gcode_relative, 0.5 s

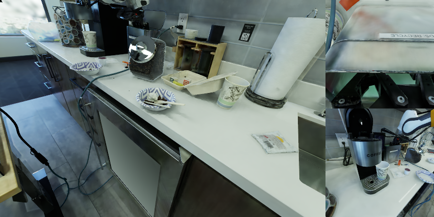R 866 86 161, 42 -2 -91, 4 100 0, 51. Camera 207 -673 282, 64 52 -56, 67 -73 10

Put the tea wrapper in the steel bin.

G91 G1 X0.5 Y-0.1 Z-0.1 A0.2 B0.4 C0.0 S67.8
